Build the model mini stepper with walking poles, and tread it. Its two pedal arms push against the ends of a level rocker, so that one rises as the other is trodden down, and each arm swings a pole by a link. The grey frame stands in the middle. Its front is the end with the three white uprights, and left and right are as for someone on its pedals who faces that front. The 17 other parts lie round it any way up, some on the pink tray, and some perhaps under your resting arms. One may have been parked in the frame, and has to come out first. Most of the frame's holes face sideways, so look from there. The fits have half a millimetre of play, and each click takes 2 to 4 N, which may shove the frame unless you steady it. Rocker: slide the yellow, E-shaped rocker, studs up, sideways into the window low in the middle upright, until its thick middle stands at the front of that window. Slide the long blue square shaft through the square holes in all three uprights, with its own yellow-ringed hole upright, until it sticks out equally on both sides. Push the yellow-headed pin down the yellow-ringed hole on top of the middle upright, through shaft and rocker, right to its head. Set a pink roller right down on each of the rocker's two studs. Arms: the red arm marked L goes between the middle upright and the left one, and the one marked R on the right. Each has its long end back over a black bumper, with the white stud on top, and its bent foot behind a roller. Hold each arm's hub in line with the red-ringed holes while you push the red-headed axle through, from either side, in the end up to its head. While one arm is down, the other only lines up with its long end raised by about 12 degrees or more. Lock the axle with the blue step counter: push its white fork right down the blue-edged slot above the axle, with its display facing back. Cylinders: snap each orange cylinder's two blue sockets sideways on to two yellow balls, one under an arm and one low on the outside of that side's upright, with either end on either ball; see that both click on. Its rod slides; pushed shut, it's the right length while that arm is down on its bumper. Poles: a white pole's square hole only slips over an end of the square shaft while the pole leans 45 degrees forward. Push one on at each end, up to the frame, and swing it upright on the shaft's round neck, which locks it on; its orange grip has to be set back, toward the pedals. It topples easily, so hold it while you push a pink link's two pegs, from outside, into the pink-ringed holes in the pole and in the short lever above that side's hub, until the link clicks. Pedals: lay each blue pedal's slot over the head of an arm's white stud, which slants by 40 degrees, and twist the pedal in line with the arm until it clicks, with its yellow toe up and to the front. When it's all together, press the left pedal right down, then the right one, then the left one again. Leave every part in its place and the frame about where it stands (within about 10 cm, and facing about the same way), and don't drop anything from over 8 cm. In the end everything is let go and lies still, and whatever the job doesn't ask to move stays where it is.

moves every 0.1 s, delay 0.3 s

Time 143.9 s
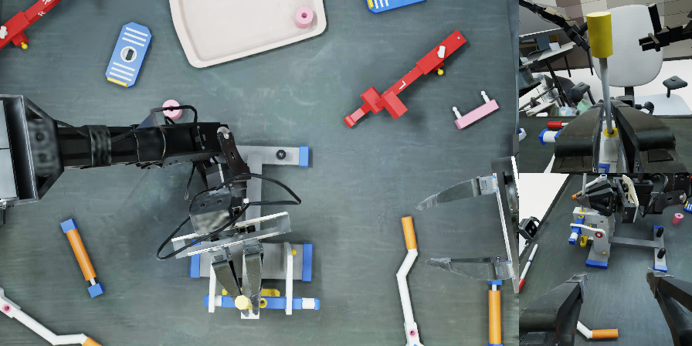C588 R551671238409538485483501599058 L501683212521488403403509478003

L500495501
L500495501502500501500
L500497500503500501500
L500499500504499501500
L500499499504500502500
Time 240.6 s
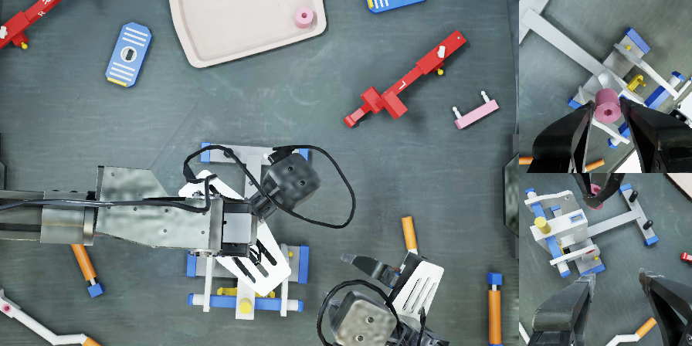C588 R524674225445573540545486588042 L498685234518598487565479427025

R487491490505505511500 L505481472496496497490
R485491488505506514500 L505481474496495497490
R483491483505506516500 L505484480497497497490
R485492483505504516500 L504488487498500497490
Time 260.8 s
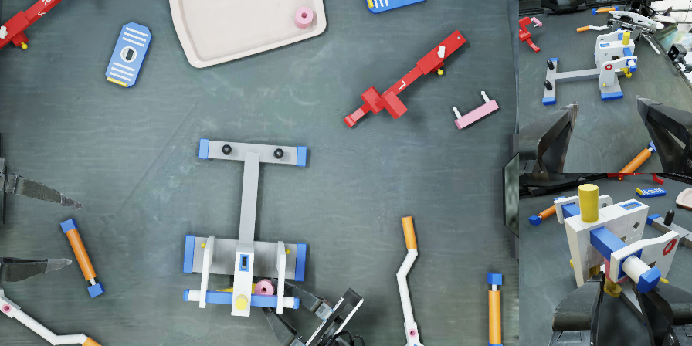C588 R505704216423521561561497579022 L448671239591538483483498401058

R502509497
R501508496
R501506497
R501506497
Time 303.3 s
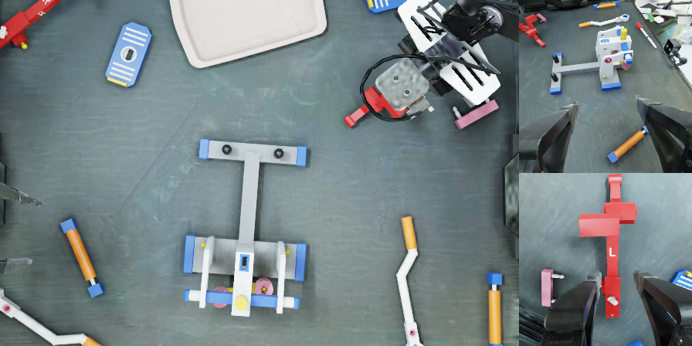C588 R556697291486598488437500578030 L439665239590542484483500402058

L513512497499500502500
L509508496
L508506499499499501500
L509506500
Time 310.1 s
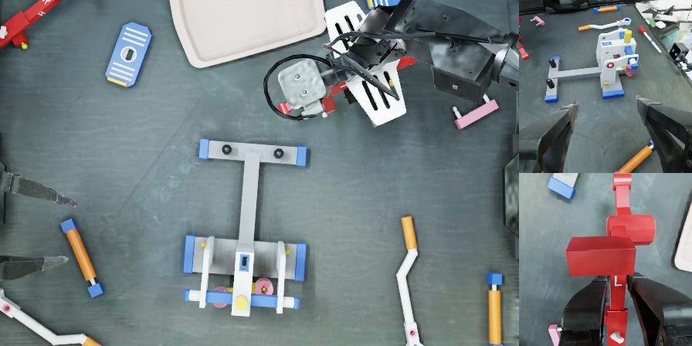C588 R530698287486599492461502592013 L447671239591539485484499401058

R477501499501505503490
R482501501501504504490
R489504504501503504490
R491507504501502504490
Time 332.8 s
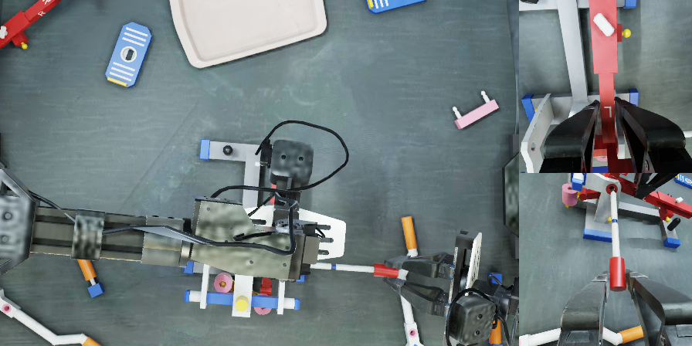C588 R545696224413547516505476597014 L508698238501600508600500493014

L499503501
hold
hold
hold
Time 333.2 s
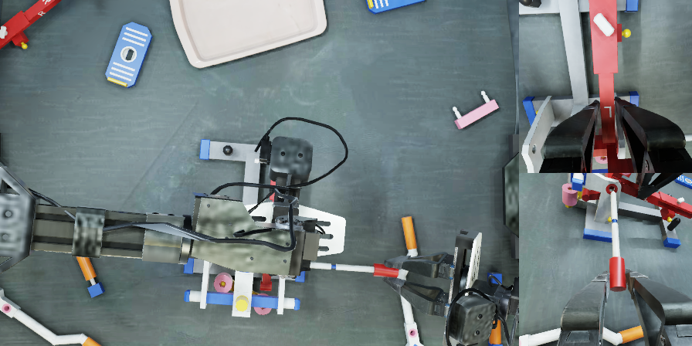C588 R545696224413547516505476597014 L508698239500600509600500494014

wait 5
R500500498 L500500498
R500500497 L501500497
R500499497 L501500498
R500500498
R501500498 L501499498
hold
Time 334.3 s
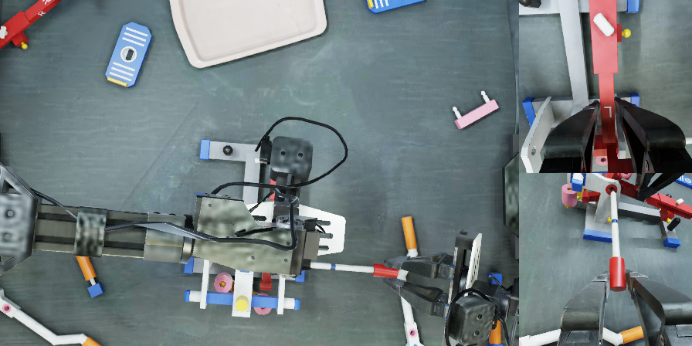C588 R545696223413547516505476597014 L507699239500600509600501494014

R500499498 L501498498
hold
hold
hold
L501498499
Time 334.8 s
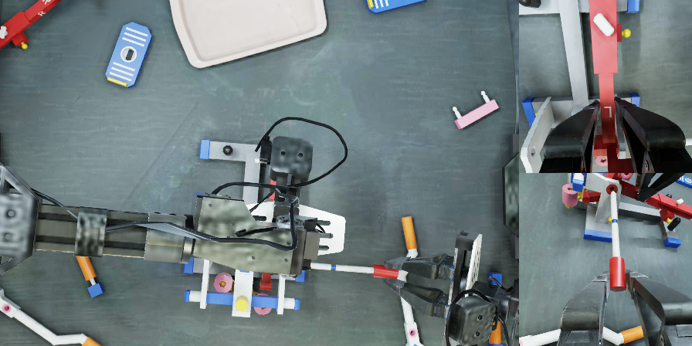C588 R545696223413547516505476597014 L507699239500600509600501494014

hold
hold
hold
R500500499 L501498499500501499490
L501498498
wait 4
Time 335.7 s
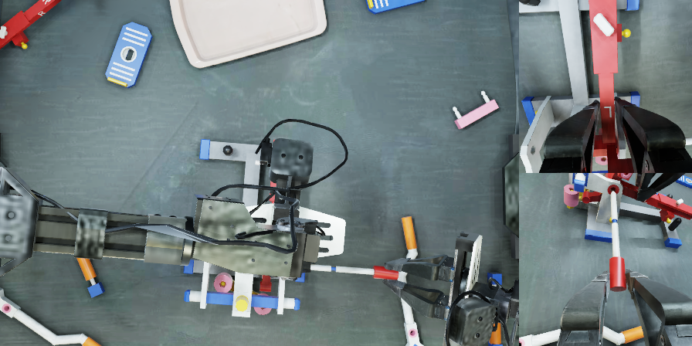C588 R545696223413547516505476597014 L507699239500600509600501494014

R498501500
R495500501
R493500501
R493500502
R492500502499500501490
R492500501
R492499500
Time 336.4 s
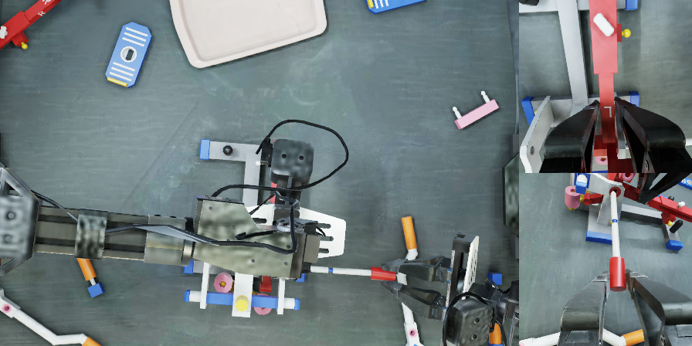C588 R544696223413546516504476597014 L508699238500600509600500493014

R492500499
R492500499
R492500499
R495500499
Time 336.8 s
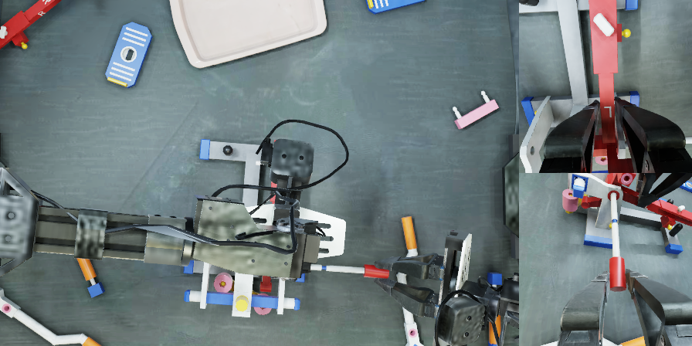C588 R542696223413546516505475597014 L508699238500600509600500493014

R497499499
hold
hold
R496500499
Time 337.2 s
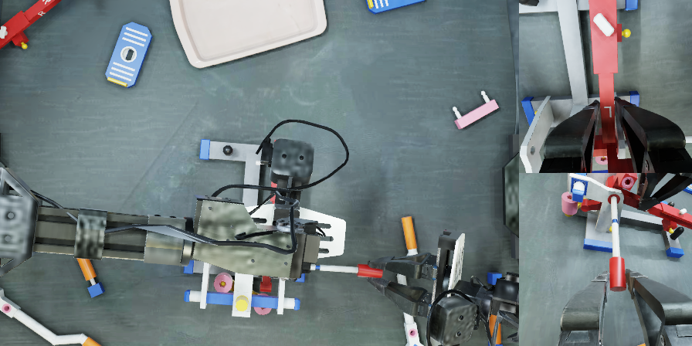C588 R540696223413546516504475597014 L508699238500600509600500493014

R492499500498500500490
R489499500
R488499500
R488500500
R487500500
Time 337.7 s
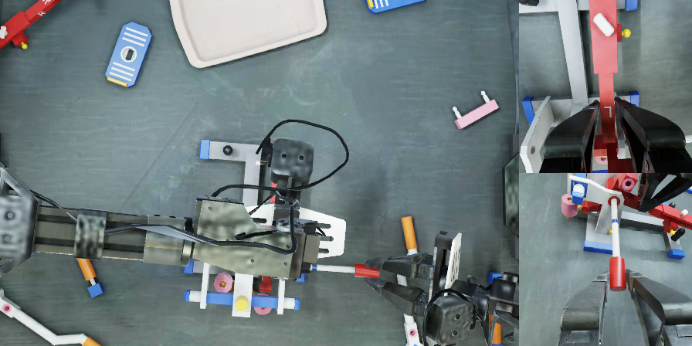C588 R538696223413546516504476597014 L508698238500600509600500493014

R488500500
R490500500
R491500500
R490499500
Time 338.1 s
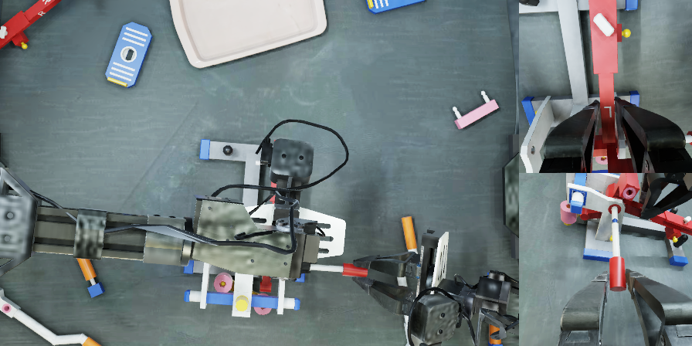C588 R534696224413546515504476597014 L508698239500600509600500493014

R489499500
R489499501
R492499501
R493499501 L502500499
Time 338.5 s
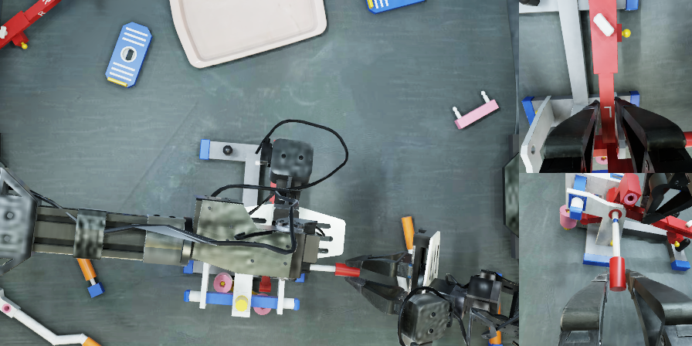C588 R532696224413546515504476597014 L507698238500600509600501493014

R494499502 L503500500
R494499502 L503501500
R494499502 L503501500
R494499502 L503501500
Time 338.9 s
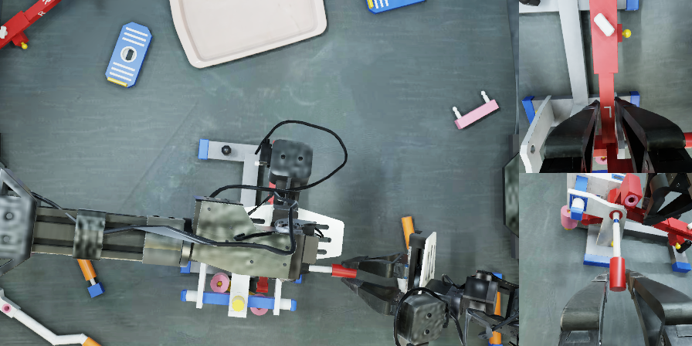C588 R531696223413546514504476597014 L507698238499600509600501492013

R494498502 L502501500
R494499502 L503501500
R494498502 L503501500
R494498502 L503501500
R495499501 L503500500
R494498502 L503501500
R494498501 L503500501
R495499502 L503500500
R495499502 L503500501
R495499502 L503500500
R497499501 L501500499
R499499500 L500500499500500498490
R501500499
R502500499
R502500499
hold
R502501500
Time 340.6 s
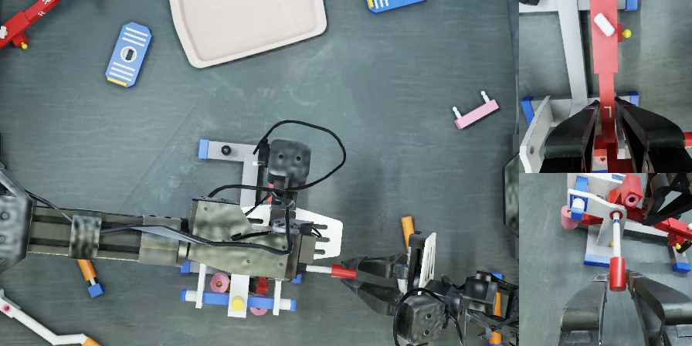C588 R531696223413546515504476597014 L507698238501600509600500492013

hold
R502501500
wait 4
R499500500
R497500501499499500490 L500499499
R497500500
R497501502
R496500501 L500500500
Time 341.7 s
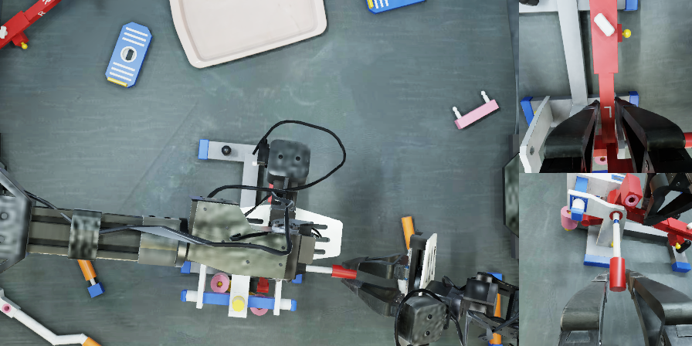C588 R531696223412546515505477597014 L507698238501600509600499493013

R496500501 L500500500
R495500501
R494500501
R492500502
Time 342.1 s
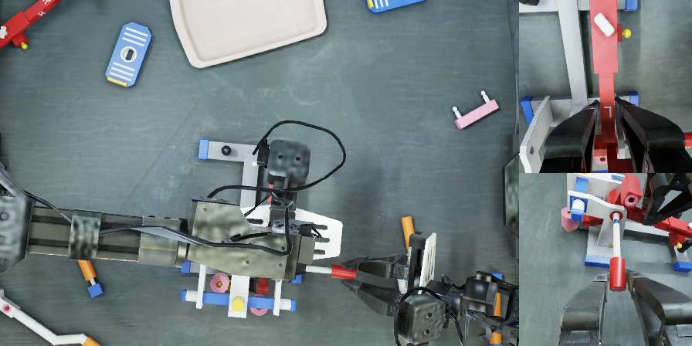C588 R531696223412546514505478597014 L507698238501600509600500493013

R490499502
R491499502
R491499502
R492499502
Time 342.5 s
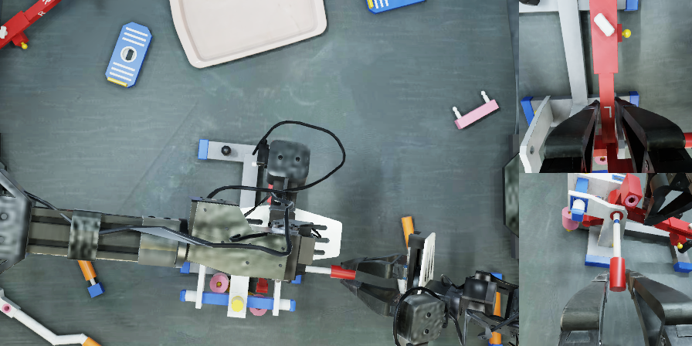C588 R530696223412546514504478598014 L507698238501600509600500492013

R492500502
R493500503
R492499502
R492500503
R492499503
R493500503
R493500503
R492499502
R493500502
R493500503
R495499502 L501500500
R497499500 L500500499
R497498500501499500490
R496497500
R495498500
R494498500
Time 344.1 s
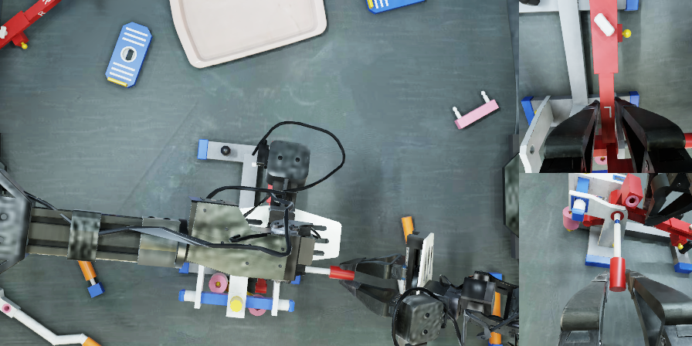C588 R530696223412546513503478598014 L506698238501600509600500492014

R493499500
R492498500
R492500500
R492500500
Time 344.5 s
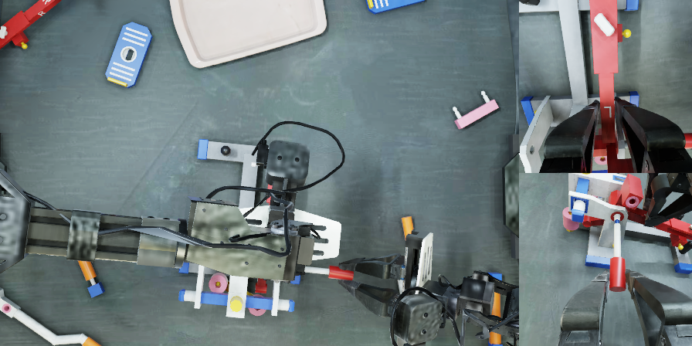C588 R530696223413547513503478598014 L506698238501600509600500492014

R493499500
R494500500
R493499500
R493499500
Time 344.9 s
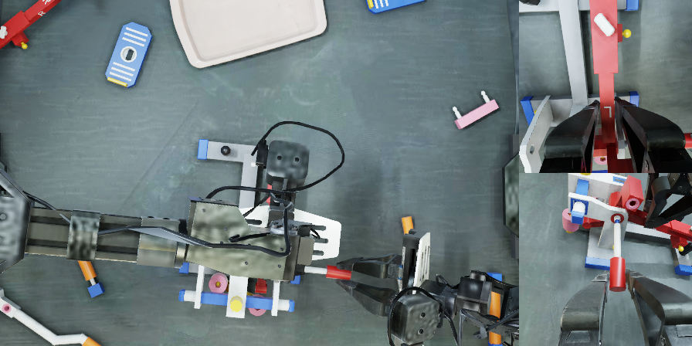C588 R529696223412546513503478598014 L506698238501600509600500492014

R494500500
R494500500
R493499500
R493499500
R494500500
R494500501
R493499500
R493499500
R494500501
R494499501
R493499500
R494498500
R495497500
R493497500
R491497501
R490498501
R489498501
R490498501
R489498500
R490498501
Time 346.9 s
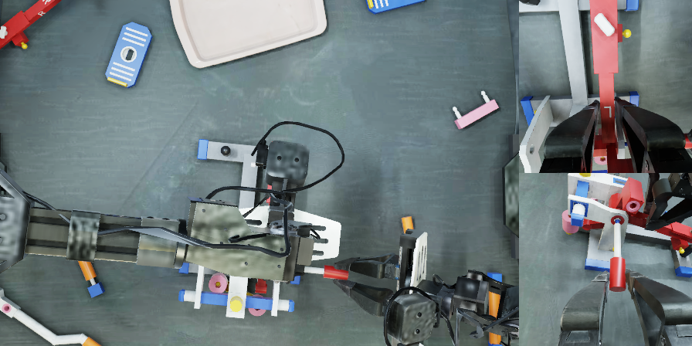C588 R528696223413547513503478598014 L506698238501600509600500492014

R492498500
R493498500
R493498501
R494499501
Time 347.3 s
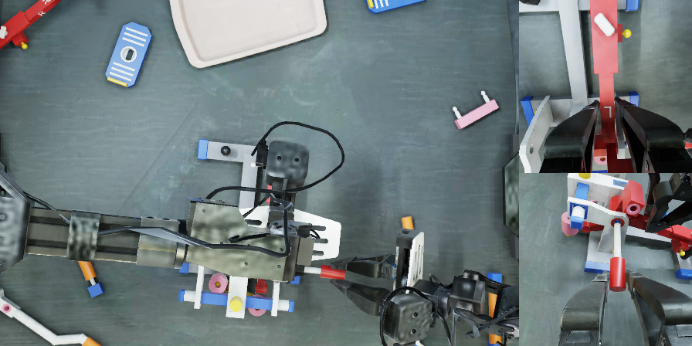C588 R527696223413547513503478598014 L506698238501600509600500492014

R494498500
R494498500
R494498500
R494498501
R494498500
R494498500
R494498501
R494498500
R494498500
R494498500
R493497500
R492497501
R492497501
R491497501
R491497501
R491497501
R491497501
R491496501
R492497501
R491497501
R491496502
R491496502
R492497501
R491496501
R492497502
R491497501
R492497502
R492497502
R494498501 L500500501500500500514
R496498501 L500499501500500500509
R498499500 L499500501500501500506
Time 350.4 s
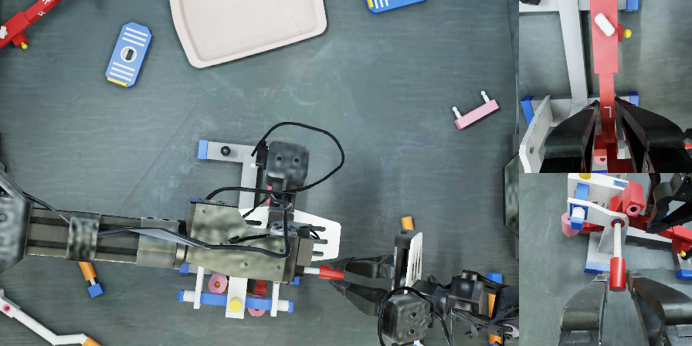C588 R527696223413547513503478598014 L506698238501600509600500492014

R500500500 L498501503
L498501504
L498502503
L498491503
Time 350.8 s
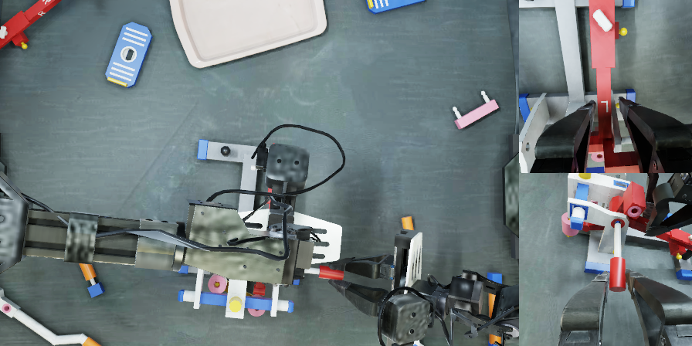C588 R527696223413547513503478598014 L507698237503600508600498493022

L498479500
L499475500
L500475501
L498482506500501500508
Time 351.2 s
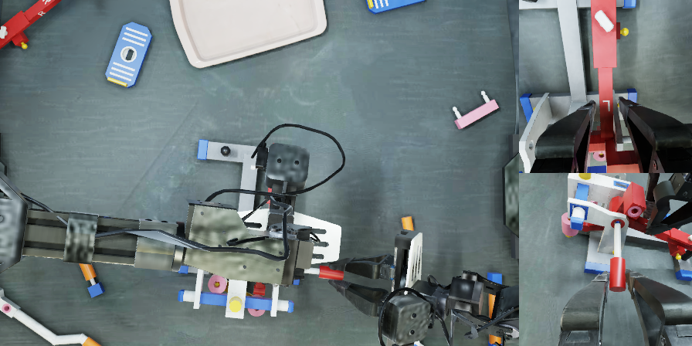C588 R527696223412546513503478597014 L506696237501600509600499492022

L496486511500502500508
L494489521500503500505
L491490530499504500500
L484494538499505501500
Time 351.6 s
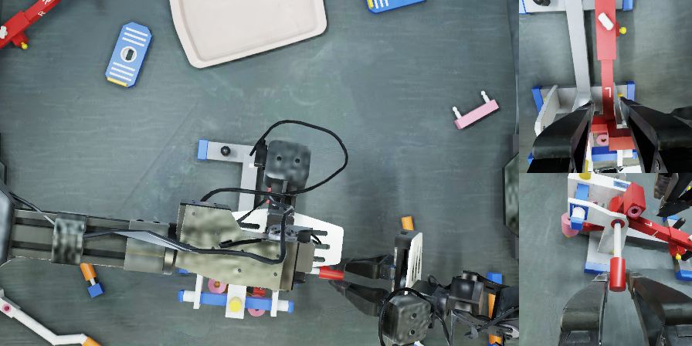C588 R527696223412546513503478597014 L505689237501600509600500491027

L482495540499505501500
L481496538499505501500
L479498536499505501500
L477498536499506501500
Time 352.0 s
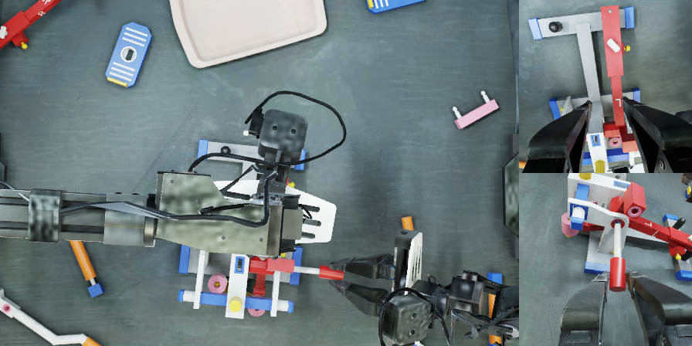C588 R527696223412546513503478597014 L502685247503600508599499483029

L475498537499506501500
L483501526499503501500
L481502524499503501500
L477502526499505501500
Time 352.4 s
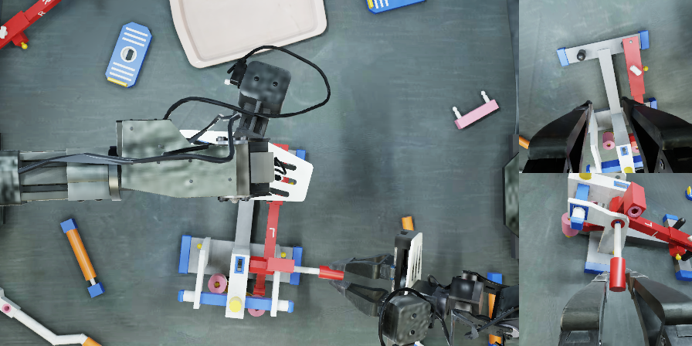C588 R527696223412546513503478597014 L495682259504600507597498475029

L472501532499506501500
L479503524499503501500
L478504523499503501500
L473504523499505501500
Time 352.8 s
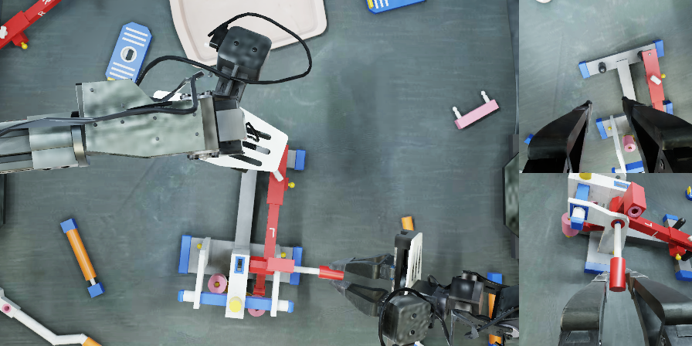C588 R527696223412546513503478597014 L489680268505600506595497468029

L468504527499506500500
L477505521499503500500
L476506518499504501500
L471508519499506501500
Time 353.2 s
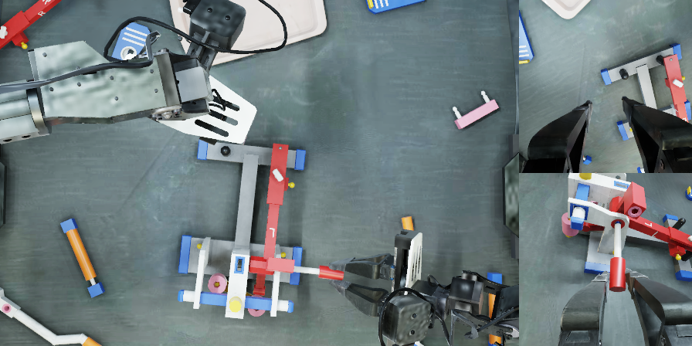C588 R526696223412546513503477597014 L480679276506600505592496461029

L465507523499506501500
L475507518
L473509515499503501500
L468510514500506501500
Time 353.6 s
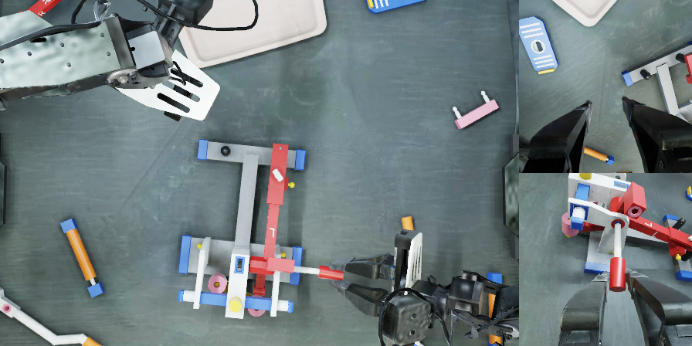C588 R526696223412546513503477597014 L471678283508600504589495454029

L462510518500507500500
L473510514499503501500
L473512513499504501500
L469515513500507501500
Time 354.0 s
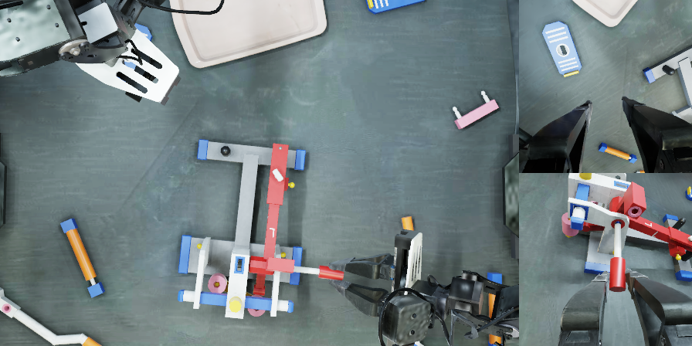C588 R526696223412546513503477597014 L461678288510599505585494447029

L462516517500507500500
L473514512499503501500
L477517515500504501500
L477520519500508501500
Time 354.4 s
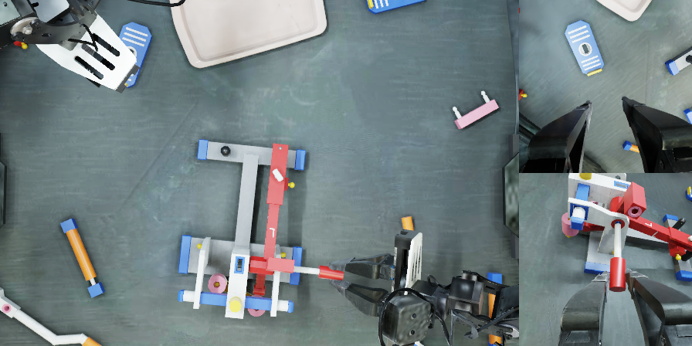C588 R526696223412546513503477597014 L451679293512599505580494440029

L471524526501509500500
L479520518499504501500
L481520518500504501500
L480523521500507501500
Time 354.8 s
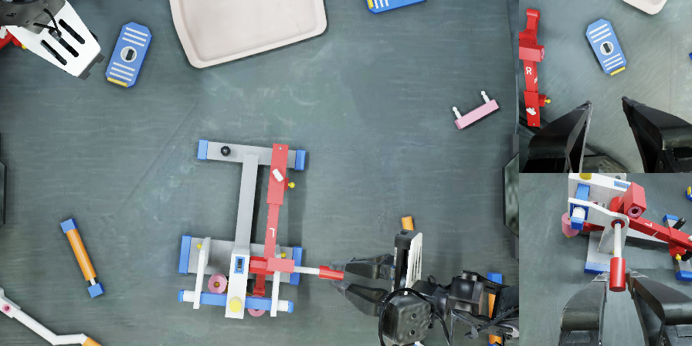C588 R526696223412546513503477597014 L443682300513599507573495432029

L476525527501507500500
L482523519499503501500
L484521515499503501500
L485521513499505502500
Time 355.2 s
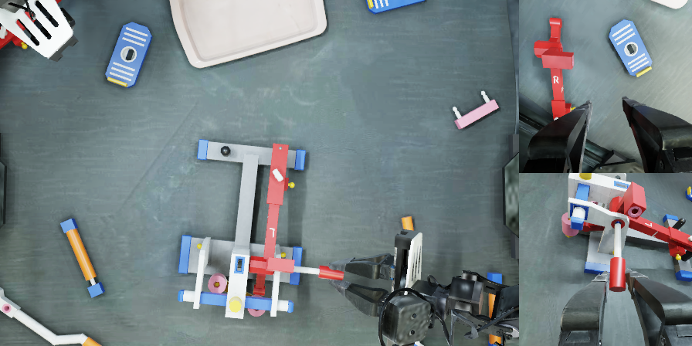C588 R526696223412546513503477597014 L437685306515598509567496426029

L483522513499504502500
L485520511498502502500
L489517507
L491517504497501501500
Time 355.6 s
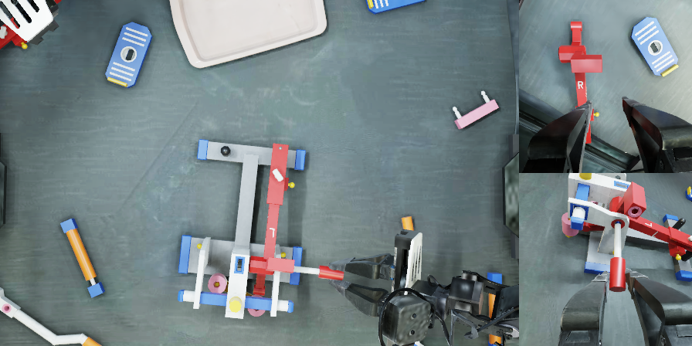C588 R526696223412546513503477597014 L430690314516598511561499421029

L492516503
L491516503498500501500
L491516503498501501500
L492516503
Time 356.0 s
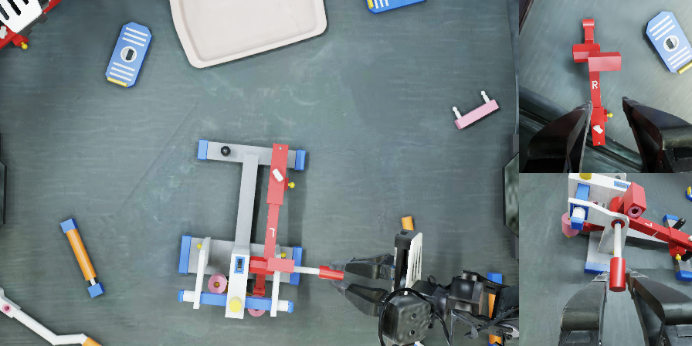C588 R526696223412546513503477597014 L427692317517598512558500419029

L491516503497500502500
L493514501497500501500
L495513500497500501500
L497513498497499501500
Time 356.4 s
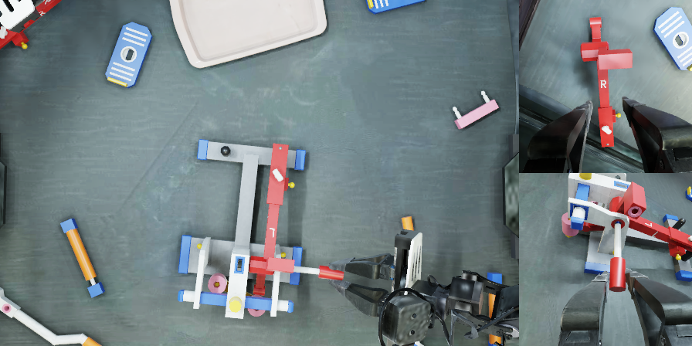C588 R526696223412546513503477597014 L425693319517598513557502418029

L498512497497499501500
L498512497496499501500
L497512497496499501500
L498510498497499501500
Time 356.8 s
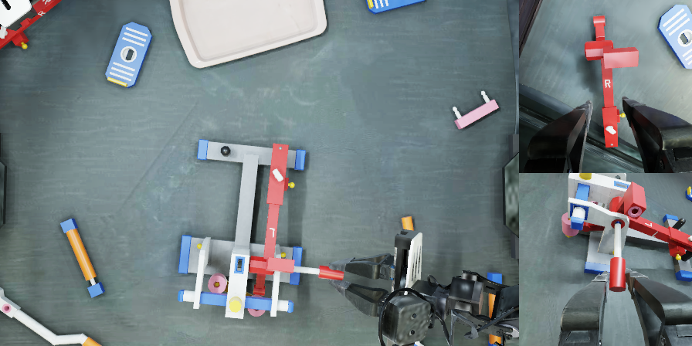C588 R526696223412546513503477597014 L424693320517598514556502417029

L498505499
L499503499
hold
hold
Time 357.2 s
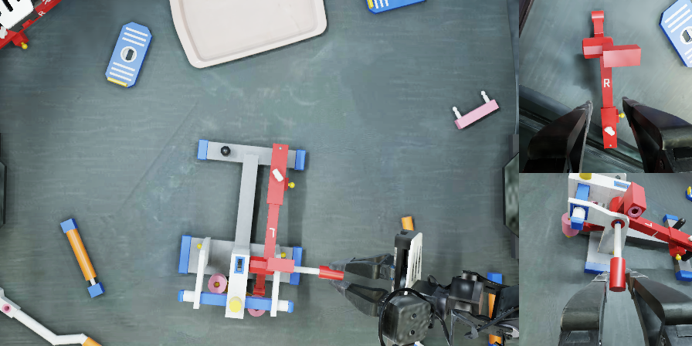C588 R526696223412546513503477597014 L423696320516598511556500417029

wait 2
L502511501
L504520501500499500500
L505517502
L504516501
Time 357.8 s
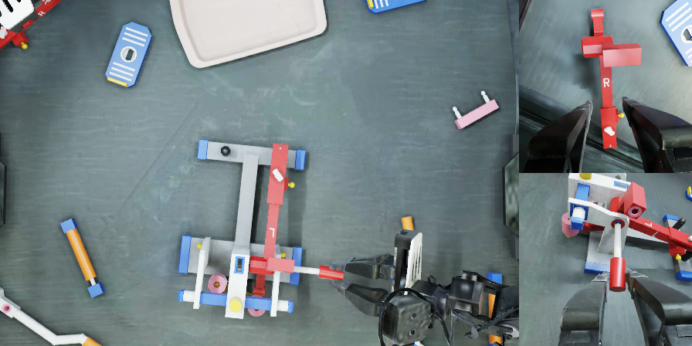C588 R526696223412546513503477597014 L423697319516598511557500417029

L505515500
L505514499
L505512499
L505510499
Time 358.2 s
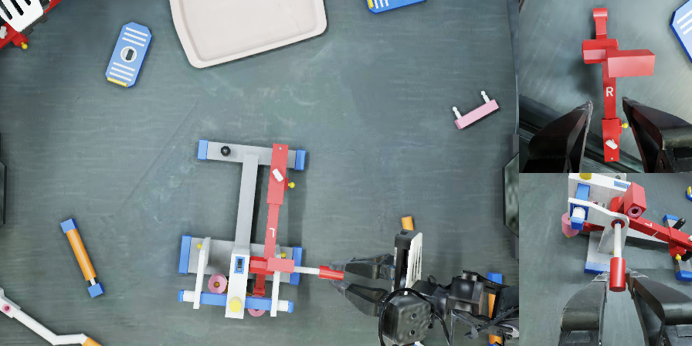C588 R526696223412546513503477597014 L424703320516598511558500418029

L505508499500500500500
L505508499
L505508499
L505508499
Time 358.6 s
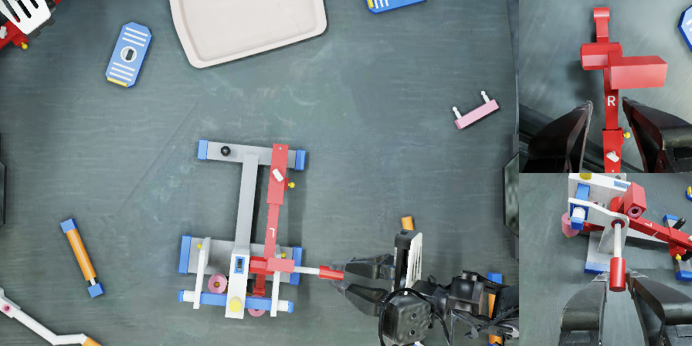C588 R526696223412546513503477597014 L424707321516598511558500419029

L504504498
L504501498
L503500498
L504500498
